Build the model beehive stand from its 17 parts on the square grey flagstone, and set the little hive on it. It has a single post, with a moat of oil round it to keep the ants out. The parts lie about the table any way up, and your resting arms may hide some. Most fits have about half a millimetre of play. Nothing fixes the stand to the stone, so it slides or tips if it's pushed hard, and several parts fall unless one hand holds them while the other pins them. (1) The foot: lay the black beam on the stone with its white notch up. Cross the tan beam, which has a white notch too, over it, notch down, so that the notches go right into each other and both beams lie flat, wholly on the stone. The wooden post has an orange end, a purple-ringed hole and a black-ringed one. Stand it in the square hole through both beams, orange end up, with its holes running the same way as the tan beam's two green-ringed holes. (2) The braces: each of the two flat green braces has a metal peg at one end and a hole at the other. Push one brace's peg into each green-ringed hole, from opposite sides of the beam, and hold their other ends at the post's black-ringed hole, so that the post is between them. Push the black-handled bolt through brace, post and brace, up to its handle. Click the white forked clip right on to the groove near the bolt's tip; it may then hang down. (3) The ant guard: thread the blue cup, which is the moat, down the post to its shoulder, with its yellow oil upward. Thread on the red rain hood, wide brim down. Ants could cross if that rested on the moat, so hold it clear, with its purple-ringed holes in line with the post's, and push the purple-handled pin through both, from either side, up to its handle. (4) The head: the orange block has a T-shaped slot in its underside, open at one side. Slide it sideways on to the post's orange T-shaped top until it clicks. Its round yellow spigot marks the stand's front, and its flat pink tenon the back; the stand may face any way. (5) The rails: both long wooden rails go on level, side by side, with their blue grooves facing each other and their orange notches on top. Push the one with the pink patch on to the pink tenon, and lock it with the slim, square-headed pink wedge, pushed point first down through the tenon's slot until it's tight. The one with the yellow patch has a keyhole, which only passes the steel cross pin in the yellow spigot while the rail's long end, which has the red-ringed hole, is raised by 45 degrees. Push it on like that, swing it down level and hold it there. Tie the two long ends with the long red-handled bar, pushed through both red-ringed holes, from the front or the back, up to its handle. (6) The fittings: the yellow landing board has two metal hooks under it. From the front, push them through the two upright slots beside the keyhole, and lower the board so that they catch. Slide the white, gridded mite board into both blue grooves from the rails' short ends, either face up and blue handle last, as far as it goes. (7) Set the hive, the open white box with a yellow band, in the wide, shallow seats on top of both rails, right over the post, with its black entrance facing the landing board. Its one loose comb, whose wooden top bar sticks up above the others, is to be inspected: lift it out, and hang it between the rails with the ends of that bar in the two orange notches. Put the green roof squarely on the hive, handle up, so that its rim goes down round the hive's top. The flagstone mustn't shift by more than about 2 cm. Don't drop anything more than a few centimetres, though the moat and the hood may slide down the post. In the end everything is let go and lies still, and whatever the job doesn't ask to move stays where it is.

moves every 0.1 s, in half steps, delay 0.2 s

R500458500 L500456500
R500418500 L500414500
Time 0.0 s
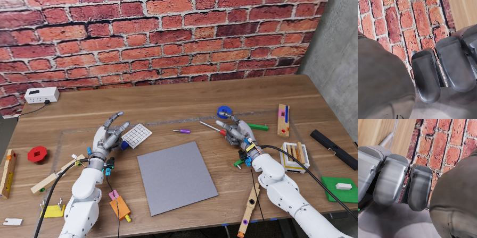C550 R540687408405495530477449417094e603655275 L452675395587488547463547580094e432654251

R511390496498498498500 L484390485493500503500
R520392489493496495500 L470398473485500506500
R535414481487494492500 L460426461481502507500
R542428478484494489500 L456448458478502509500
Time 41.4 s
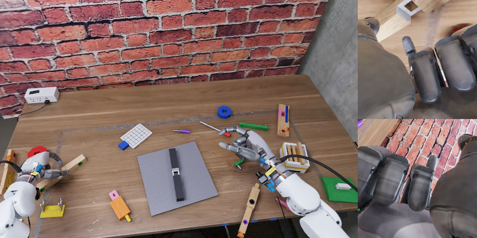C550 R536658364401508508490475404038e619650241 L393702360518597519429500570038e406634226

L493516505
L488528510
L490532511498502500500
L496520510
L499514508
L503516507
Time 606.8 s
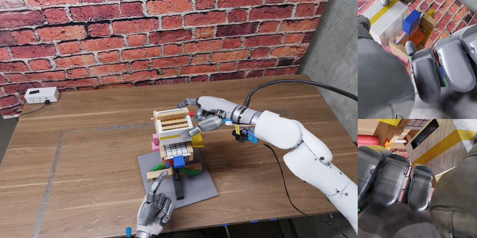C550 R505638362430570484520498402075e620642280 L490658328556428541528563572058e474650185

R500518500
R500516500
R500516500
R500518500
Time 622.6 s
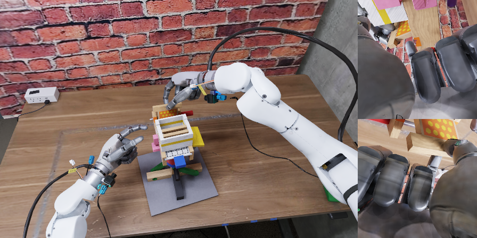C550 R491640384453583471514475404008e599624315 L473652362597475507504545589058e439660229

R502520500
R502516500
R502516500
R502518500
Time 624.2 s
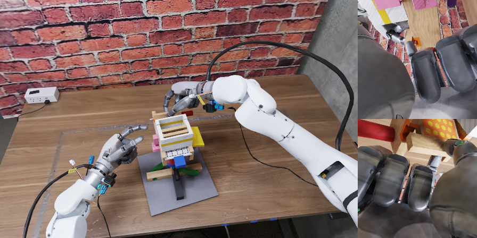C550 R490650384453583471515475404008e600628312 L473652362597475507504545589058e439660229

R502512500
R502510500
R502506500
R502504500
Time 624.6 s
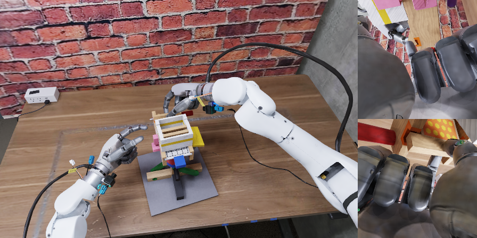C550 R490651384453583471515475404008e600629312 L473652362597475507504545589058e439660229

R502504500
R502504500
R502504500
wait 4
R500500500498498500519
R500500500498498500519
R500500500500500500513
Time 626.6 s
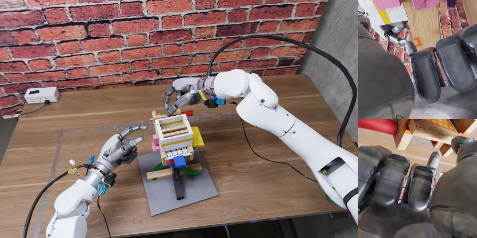C550 R492646386454583470515474405022e599626314 L473652362597475507504545589058e439660229

R498496500
hold
hold
hold
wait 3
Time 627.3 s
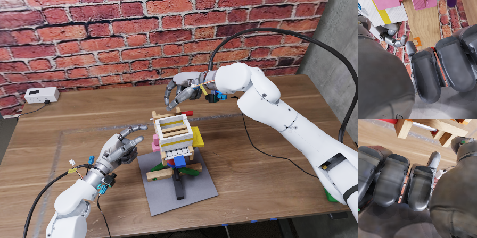C550 R492642387453583471515475404022e599624315 L473652362597475507504545589058e439660229

hold
R530508505502500500507
R557516511506502501507
R576522516508504501500
R546516505
R546516501504502501500
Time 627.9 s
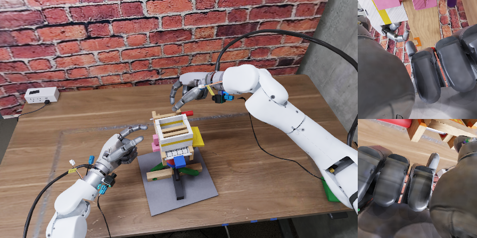C550 R499644389453584473515477404028e604625312 L473652362597475507504545589058e439660229

R557518499506502499500
R577526502508504499500
R547518499
R547520497504502499500
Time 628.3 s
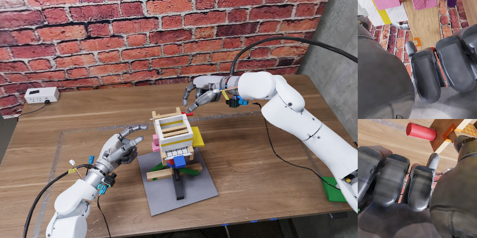C550 R509647389452585477513481403028e611627306 L473652362597475507504545589058e439660229

R556520495506502499500
R574528496506504499500
R547520496
R548520494504502499500
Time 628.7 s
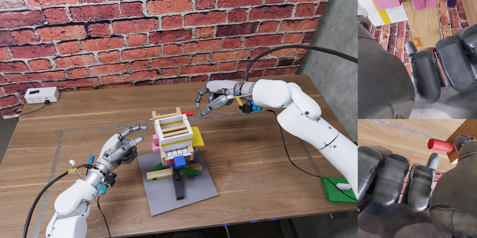C550 R520651389452586481512484402028e619627299 L473652362597475507504545589058e439660229

R558520491506502499500
R574530492507504497500
R546520493
R546520491504502499500
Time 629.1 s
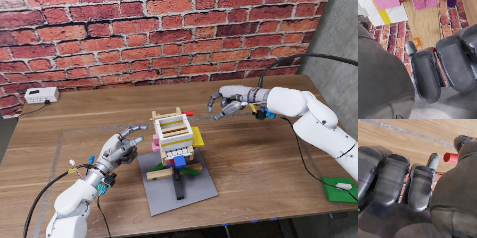C550 R531655388452587484510488401028e626627291 L473652362597475507504545589058e439660229

R557522489504502499500
R575532488505504495500
R548522492e527478470
R546522489503502496500e525478470
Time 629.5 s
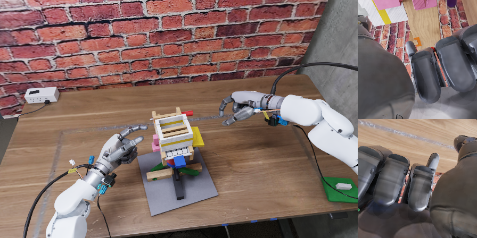C550 R541659386453588488509491401028e631625284 L473652362597475507504545589058e439660229

R557524487505502497500
R574534484503504496500
R548524490
R549524488503502496500
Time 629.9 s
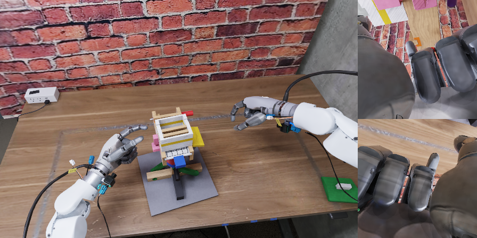C550 R551663384455589491507494400028e636621277 L473652362597475507504545589058e439660229

R555522485505502495500
R574532482503504494500e511504455
R547522487e501520468
R547522485501502496500
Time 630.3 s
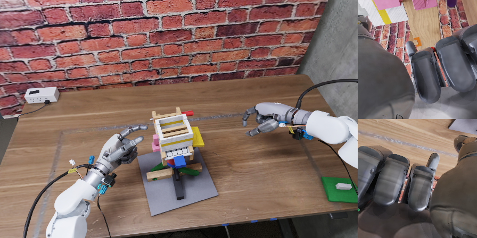C550 R562667382457590494505496400028e640617271 L473652362597475507504545589058e439660229

R555520483503502494500
R572528481503504492500
R547522485e501512472
R547520485501502496500e499514471
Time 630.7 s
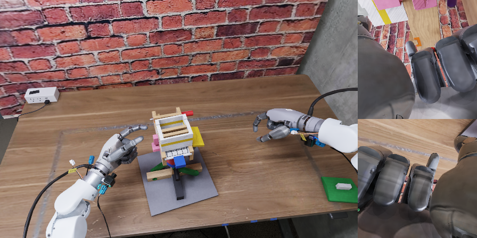C550 R572671379459591496504497400028e641619264 L473652362597475507504545589058e439660229

R554520480503500496500
R572528479501502492500
R547518485
R545516485501504494500
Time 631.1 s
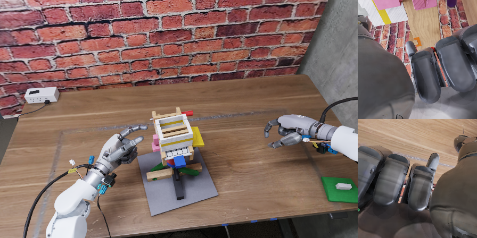C550 R582675376463593497503499400028e641620258 L473652362597475507504545589058e439660229

R554520478503502492500
R567528472501502492500
R545518483
R545516485501502496500
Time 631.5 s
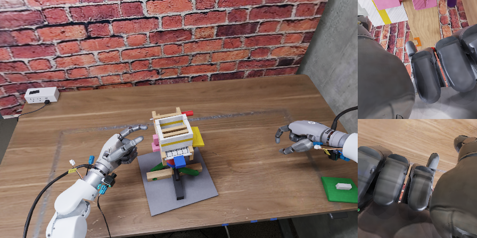C550 R593679372467594499501499400028e642620254 L473652362597475507504545589058e439660229

R554518478501502492500
R571528473500504490500
R544516481
R544514481501502494500
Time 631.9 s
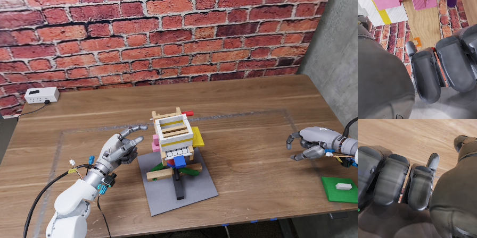C550 R603683369471596500500500400028e642619249 L473652362597475507504545589058e439660229

R552518476501500492500
R570524471500502490500
R546516481499502494500
R544512481499502494500
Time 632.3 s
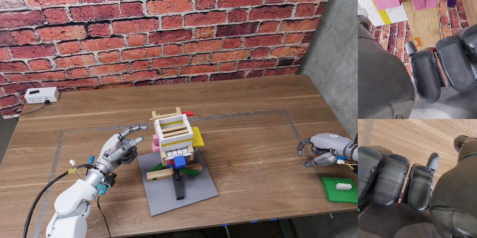C550 R613686365476597500499500400028e643619246 L473652362597475507504545589058e439660229

R553516474500500490500
R568522468500502488500
R542514480501502494500
R542512478499502494500
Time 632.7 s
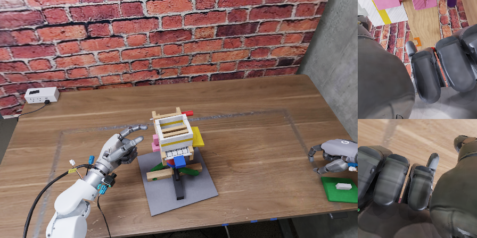C550 R623690360482598500498500400028e643618243 L473652362597475507504545589058e439660229

R553514472500500490500
R568518466500502488500
R542510476499502492500
R536508479499500492500
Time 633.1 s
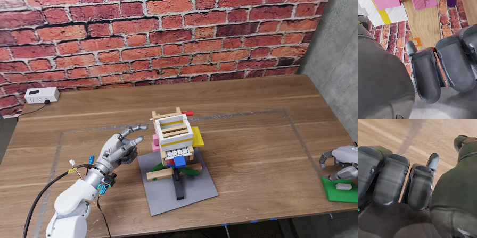C550 R633693355488599500498500400028e643617240 L473652362597475507504545589058e439660229

R538508478499498492500
R540508476499500492500
R534506479499502494500
R523504483
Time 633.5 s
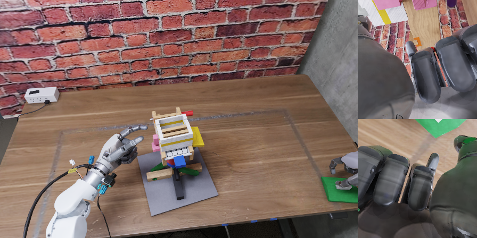C550 R641695351494600500497500400028e643617238 L473652362597475507504545589058e439660229

R518504487501500496500
R516504486
R514500488501500496500
R512500490
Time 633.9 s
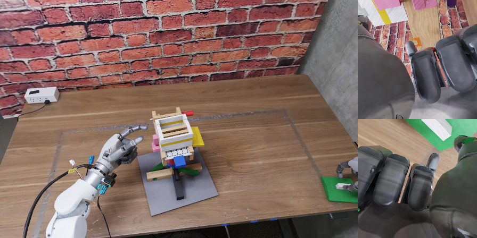C550 R646696348497600500496500400028e643616236 L473652362597475507504545589058e439660229

R511500492499498496500
R510502489
R509502491
R505500495
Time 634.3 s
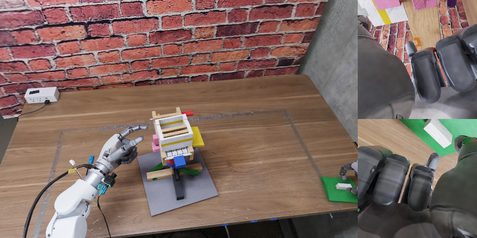C550 R648696346499600499497499400028e643616235 L473652362597475507504545589058e439660229

hold
hold
hold
hold
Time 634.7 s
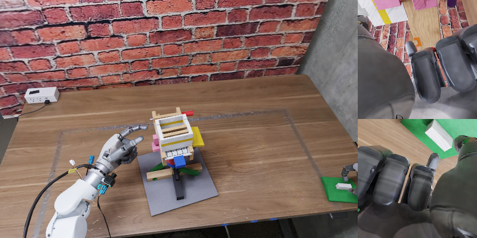C550 R649696346500600499497499400028e643616235 L473652362597475507504545589058e439660229

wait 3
R502514511500502498500
R503526517500504498500
R503530517
R502520512500504500500
R503516509
R499516506
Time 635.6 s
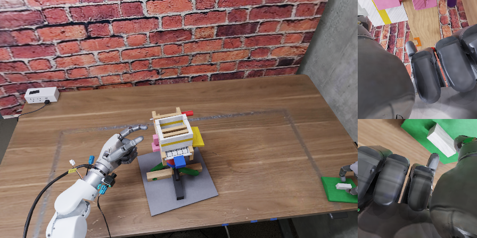C550 R650700348501600499495499400028e643617237 L473652362597475507504545589058e439660229

R499518504
R501512504
R502512502500500500493
R500514502500500500493
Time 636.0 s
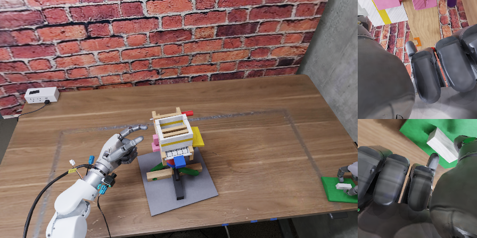C550 R650703348501600499494499400028e643618238 L473652362597475507504545589058e439660229

R500514502
R500508502500500500478
R500502502500500500477
R500500502500500500490
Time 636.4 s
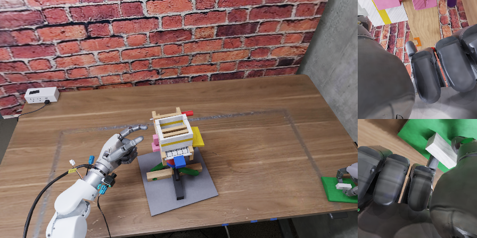C550 R650706349501600499494499400018e642619239 L473652362597475507504545589058e439660229

R500500502500500500490
R500500502500500500490
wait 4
R479468495502500502490
R459434487503500505490
R440440496505500507490
R432464505505500505490
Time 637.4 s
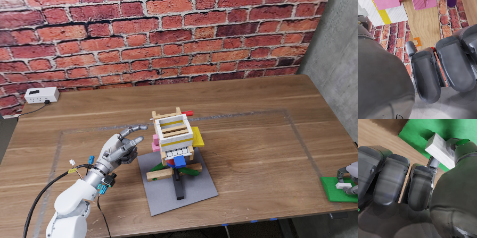C550 R647702348500600499494499400012e642618237 L473652362597475507504545589058e439660229

R424480506503498507490
R451488502
R454484507503500505490
R443482511503502505490
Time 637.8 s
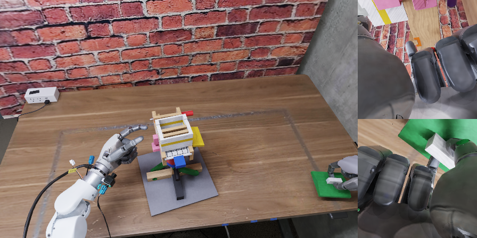C550 R635695349496600502495502400012e641619231 L473652362597475507504545589058e439660229

R424476516503498507490
R450484510
R453480513503500505490
R445474515503502507490
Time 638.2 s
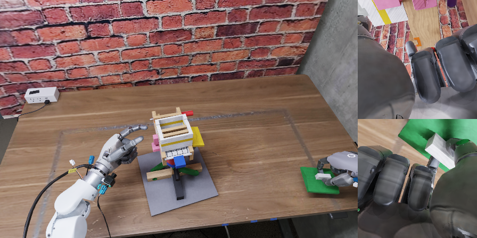C550 R625692351493600503494503400012e640620230 L473652362597475507504545589058e439660229

R426468520503500507490
R451478514
R451476512503498505490
R445472515503500507490
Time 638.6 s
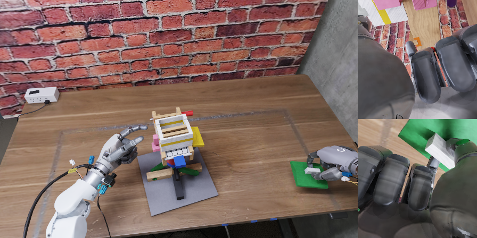C550 R615687354490599505494504400012e640621230 L473652362597475507504545589058e439660229

R430464519503500507490
R454476511
R454472511501498504490
R447468514501500504490
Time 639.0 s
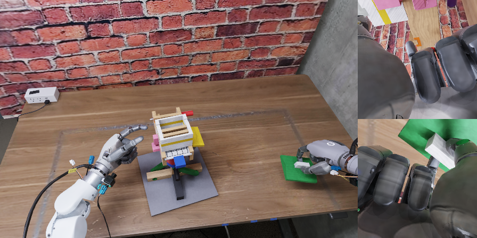C550 R605683357487599506493505400012e640623231 L473652362597475507504545589058e439660229

R430458517503498505490
R452472510
R441462513503498505490
R420450517503502507490
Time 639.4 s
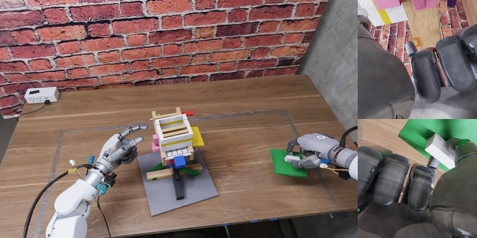C550 R595677359484598507493506400012e640623234 L473652362597475507504545589058e439660229

R396432520505498509490
R394430517505496509490
R398430516503496507490
R399428512503496507490
